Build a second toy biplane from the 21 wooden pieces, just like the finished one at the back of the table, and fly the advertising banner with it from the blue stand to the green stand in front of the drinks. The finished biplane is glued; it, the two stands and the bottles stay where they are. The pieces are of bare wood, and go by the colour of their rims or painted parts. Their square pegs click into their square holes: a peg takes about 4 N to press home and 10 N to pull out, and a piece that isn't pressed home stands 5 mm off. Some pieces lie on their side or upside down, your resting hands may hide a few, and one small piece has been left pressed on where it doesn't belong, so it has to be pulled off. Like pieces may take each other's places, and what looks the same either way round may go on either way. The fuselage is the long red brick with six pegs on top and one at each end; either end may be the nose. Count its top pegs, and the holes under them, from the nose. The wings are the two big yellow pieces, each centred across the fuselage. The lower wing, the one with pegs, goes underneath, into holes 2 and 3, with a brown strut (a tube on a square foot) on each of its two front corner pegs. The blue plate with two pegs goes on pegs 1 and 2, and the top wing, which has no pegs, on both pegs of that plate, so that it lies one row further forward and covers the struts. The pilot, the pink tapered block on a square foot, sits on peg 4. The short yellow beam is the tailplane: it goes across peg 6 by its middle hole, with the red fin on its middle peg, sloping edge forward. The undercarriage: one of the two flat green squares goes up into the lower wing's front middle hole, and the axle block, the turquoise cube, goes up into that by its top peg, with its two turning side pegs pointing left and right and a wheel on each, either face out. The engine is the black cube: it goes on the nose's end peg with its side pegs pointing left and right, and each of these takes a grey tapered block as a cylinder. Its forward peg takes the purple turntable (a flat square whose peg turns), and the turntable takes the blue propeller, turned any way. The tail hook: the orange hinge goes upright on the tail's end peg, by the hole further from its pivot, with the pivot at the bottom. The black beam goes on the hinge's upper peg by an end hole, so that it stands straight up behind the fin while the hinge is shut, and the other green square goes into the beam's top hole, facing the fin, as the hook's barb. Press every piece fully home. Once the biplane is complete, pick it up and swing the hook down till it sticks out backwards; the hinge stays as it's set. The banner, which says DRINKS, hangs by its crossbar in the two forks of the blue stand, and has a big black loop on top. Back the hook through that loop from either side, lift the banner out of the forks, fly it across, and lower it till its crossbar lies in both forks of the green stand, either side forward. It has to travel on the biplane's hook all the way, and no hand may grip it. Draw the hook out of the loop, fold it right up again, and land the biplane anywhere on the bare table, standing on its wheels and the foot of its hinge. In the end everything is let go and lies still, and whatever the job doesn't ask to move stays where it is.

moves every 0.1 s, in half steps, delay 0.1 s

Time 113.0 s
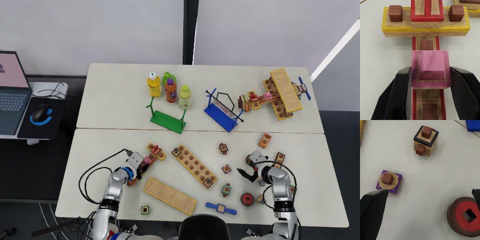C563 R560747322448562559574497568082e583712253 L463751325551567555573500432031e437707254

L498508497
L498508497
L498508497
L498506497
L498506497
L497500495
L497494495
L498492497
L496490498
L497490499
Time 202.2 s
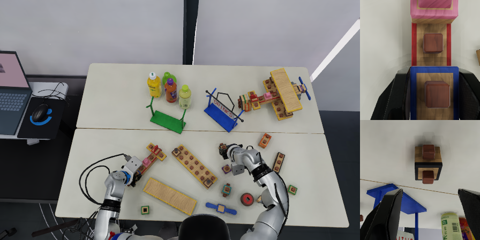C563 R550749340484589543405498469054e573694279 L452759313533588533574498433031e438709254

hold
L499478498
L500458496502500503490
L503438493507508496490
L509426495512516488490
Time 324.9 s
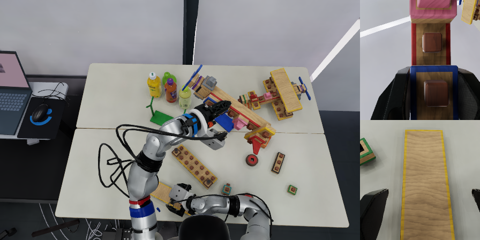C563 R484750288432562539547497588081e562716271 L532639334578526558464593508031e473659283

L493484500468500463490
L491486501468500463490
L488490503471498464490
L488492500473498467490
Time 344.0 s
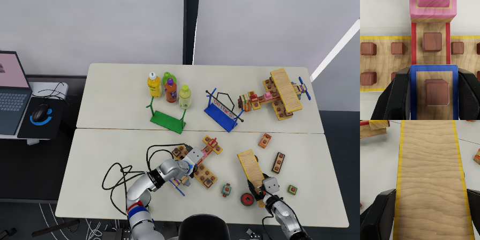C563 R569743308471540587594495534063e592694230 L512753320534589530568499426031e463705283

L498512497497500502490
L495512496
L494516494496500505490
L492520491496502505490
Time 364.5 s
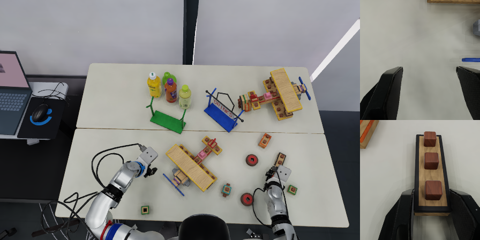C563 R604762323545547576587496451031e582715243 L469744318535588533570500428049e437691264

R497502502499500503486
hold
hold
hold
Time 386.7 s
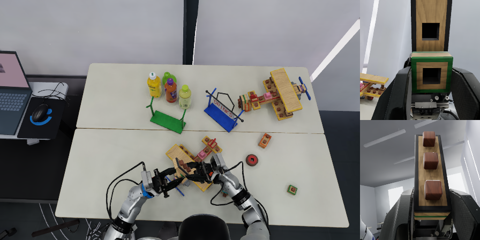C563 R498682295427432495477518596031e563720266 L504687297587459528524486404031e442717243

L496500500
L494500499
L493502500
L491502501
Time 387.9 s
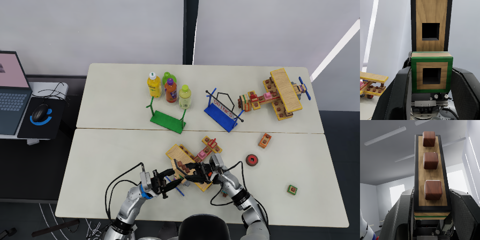C563 R497683294426434494476519595031e562720266 L503688296587459528524486404031e442717242

hold
hold
hold
R502500503 L498498501
R503498505500502500490 L498496504502498499490
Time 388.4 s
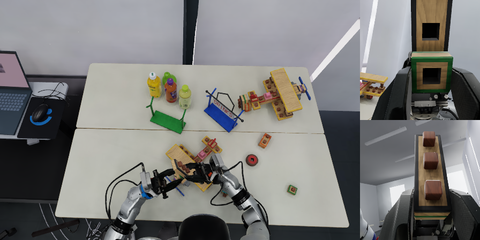C563 R497683294426433494476518595031e562720266 L503688296587459527524486404031e442717242

R503498505 L497496502
R502498503 L494498501
R502500503 L493498500
R502498503 L491498501
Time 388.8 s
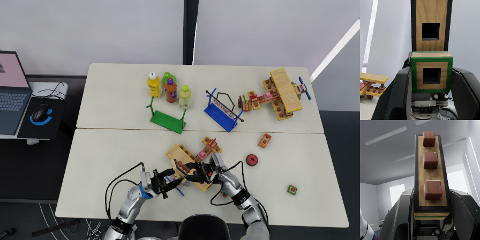C563 R497682294426434494476518595031e562720266 L503688296587459528524486404031e442717242

R500500500 L500500500500500500490
R500500500500500500490
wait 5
L500500500500500500519
L500500500500500500519
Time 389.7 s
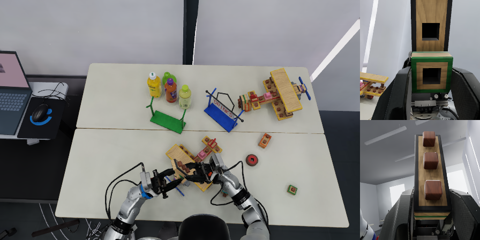C563 R497683294425434494476518595031e562720266 L503688296587459528524486404033e442717242

L498500501500500500515
hold
hold
hold
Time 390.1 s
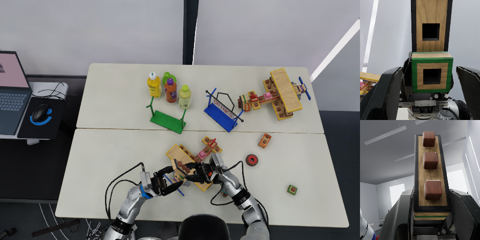C563 R497683294425434494476518595031e563720266 L503688297587459528524486404049e442717242

hold
R504508495506500487490 L484508493501500502500
R509518492512502474490 L468516489500498504500
R512530485516500462490 L458520493500496504500
R513536483520500460490 L460518499499496503500
R518548480519498458490 L464518506499494503500
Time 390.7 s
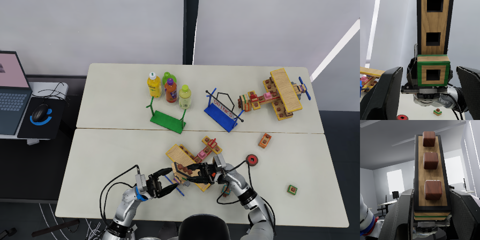C563 R499686293418443492479517596031e567717266 L499691295588461529525486404049e441715238

R520554478518498456490 L466520509496492505500
R523562476518498456490 L467518511496490505500
R526568477518498456490 L470518512494490506500
R529572475518498456490 L471516513496490505500
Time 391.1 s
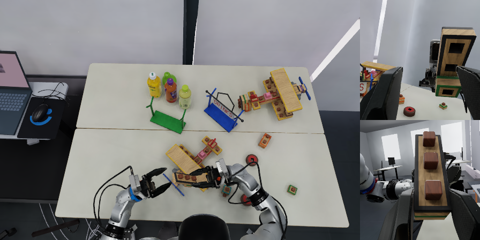C563 R502696290406468486482512598031e575713264 L493695297587464533530485406049e440714236

R530574477517498455490 L470516516494492506500
R532578476517498455490 L470516516494490506500
R531580478516498457490 L470516516494490506500
R521554485511498472490 L480510510496494505500
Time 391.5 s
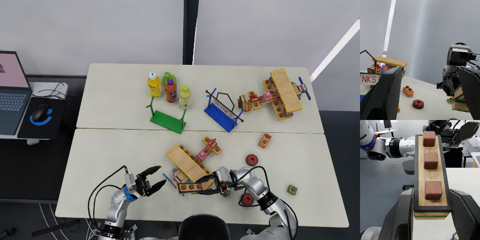C563 R508712285402498483483508598031e582708260 L487698300586468540536483408049e439713235

R522554486513498471490 L481510512496494505500
R527562483514498466490 L480512510494492506500
R525554487511498472490 L482510509495494503500
R523556488513498471490 L482508509496494505500
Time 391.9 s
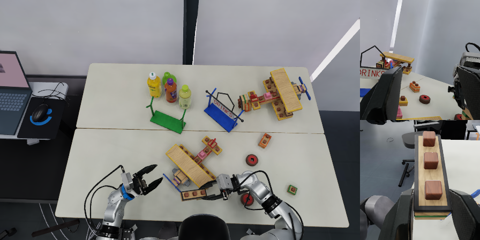C563 R512723282403517481482505598031e585706258 L484700302585472544540483410049e438712235

R527566486514498466490 L479510511496492505500
R524556490511498472490 L482506509496494505500
R524558490512498469490 L481508507496492505500
R526564489512498467490 L479508508494492506500
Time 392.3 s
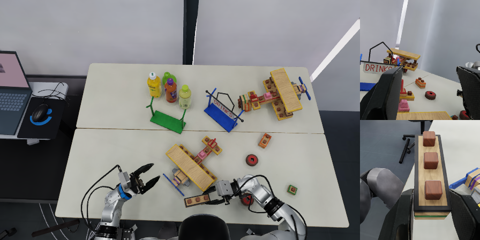C563 R516733279408534480480502598031e586705256 L481701303585475547544482412049e438711234

R523554491510500470490 L483508506496492505500
R519550493511498472490 L483508506496492505500
R517548494512498474490 L483508506496492505500
R520550495511498472490 L483508506496492505500
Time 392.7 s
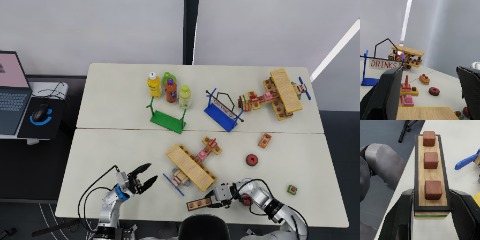C563 R519743277415549481478500598031e587704255 L479702304584478550547481414049e437710234

R517536497508500479490 L487506506496494505500
R513530499506500482490 L488506503498496504500
R511526503507500484490 L489506502498496504500
R509526504506498487490 L489506502498496504500
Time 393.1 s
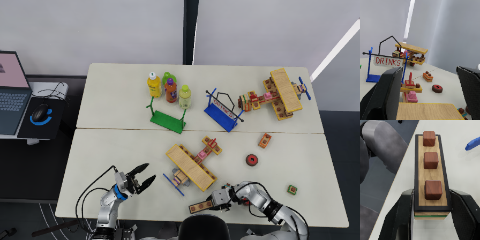C563 R522749275422559482476499597031e587704255 L477703305583480552549481415049e437709233

R507522500507498489490 L489506502498496504500
R508522502505500490490 L492504503498496504500
R509522504504500488490 L492506503498496504500
R508522502504500488490 L491504501498496504500
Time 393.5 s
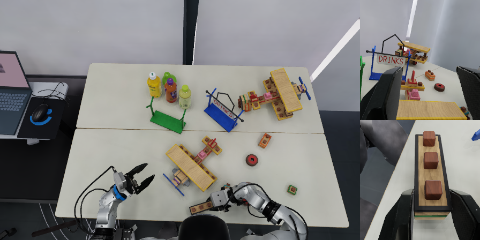C563 R523753275425564482475498597031e586704256 L476704305583482553550481416049e437709233

R507516503504500491490 L494504501
R507510503504502495490 L494504501
R502504503 L497504502
R502502503 L497502502
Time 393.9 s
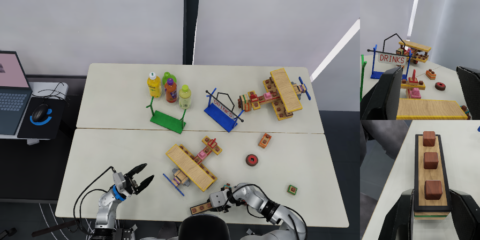C563 R523755275428567482475498597031e586705256 L476704305582482554551481416049e437708232

R504502502 L497504502
R504502502 L497502502
R505502504
R503500505
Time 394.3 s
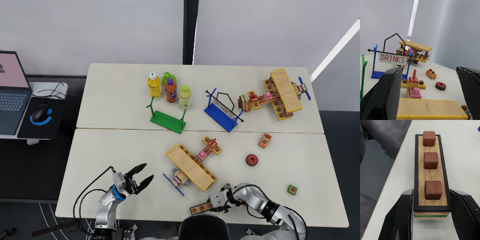C563 R523755275428567483475498597031e586705256 L475704305582483554551481416049e437708232

R502500503
hold
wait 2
R501506502
R501512502
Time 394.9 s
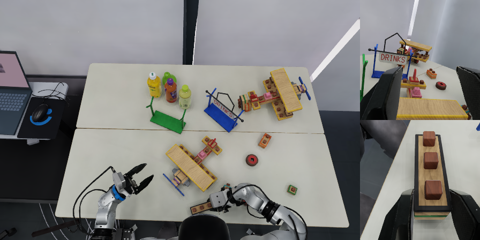C563 R524755275428567484475497597031e586705256 L475704305582483554551481416049e437708232

R501516502
R496512498
R498512497
R497510495
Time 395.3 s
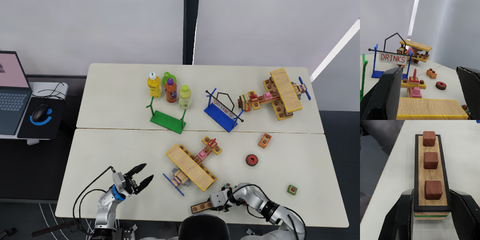C563 R524757276428568484476496597031e586706256 L475704305582483554551481416049e437708232

R497508495
R495504496
R496502498
R496500498
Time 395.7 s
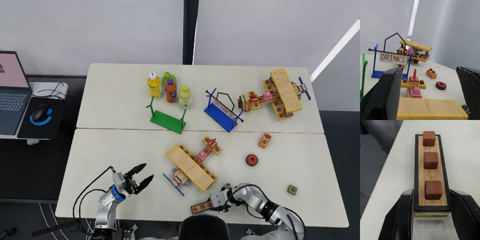C563 R524758276428568484476496597031e586706256 L475704305582483554551481416049e437708232

R498500497
R497500495
R498500497
R498500497
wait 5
R500500500499500498519
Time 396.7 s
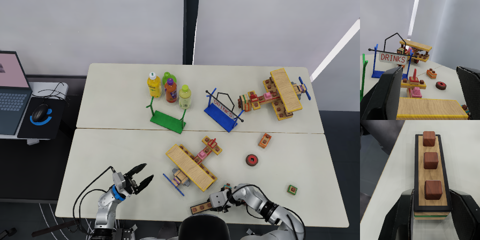C563 R524758276428568484475497597031e585706256 L475704305582483554551481416049e437708232

R500500500499500498519
R498500501500500500514
hold
hold
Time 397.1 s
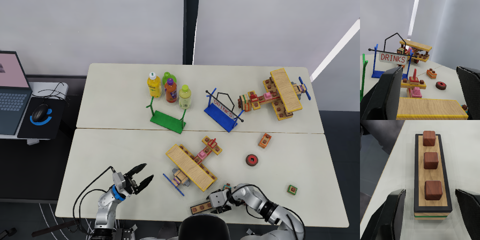C563 R524758276428568484475497597049e585706256 L475704305582483554551481416049e437708232

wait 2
R507492503
R511482503
R521468511
R523458514
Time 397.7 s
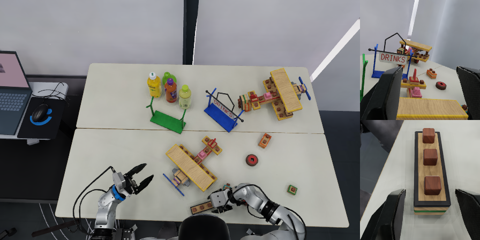C563 R525758276429569484475497597049e586706256 L475704305582483554551481416049e437708232

R531460523500514504500
R534462528503528505500
R535468535504540507505
R535472542506544506505
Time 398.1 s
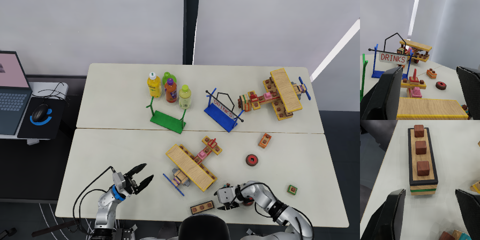C563 R531752280427568491484496599050e589700253 L475704305582483554551481416049e437708232

R535476544507544507500
R538478547506546506500
R539480549507546507500
R540482550508546505500
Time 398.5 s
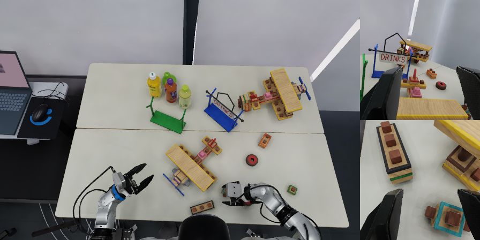C563 R537749287426566512511493599053e592696248 L475704305582483554551481416049e437708232

R543486551508548505500
R546486552508548505500
R548488550506548506500
R549488552507548503500
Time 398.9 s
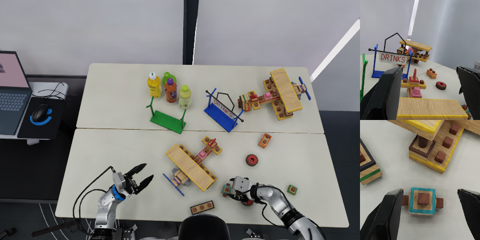C563 R542748295430564532534491594053e593694245 L475704305582483554551481416049e437708232

R549490552507548503500
R550490551507548503500
R552492550505548504500
R549492549505548504500
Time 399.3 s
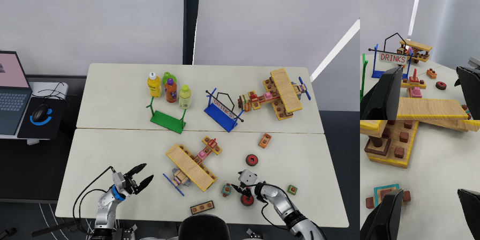C563 R549747304440561552558489581053e593693243 L475704305582483554551481416049e437708232

R551494548505548504500
R550496547507548503500
R552496546505548504500
R551496544505548504500
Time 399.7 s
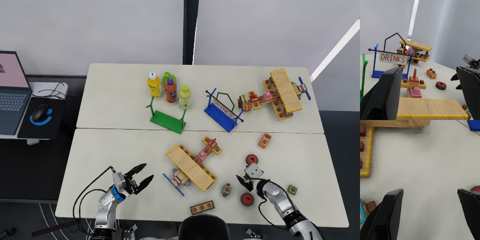C563 R557746314457558570580488559053e592696243 L475704305582483554551481416049e437708232

R552496546505548504500e490530504
R549496545507548503500e488532507
R551496544507548503500
R552494543506546501500
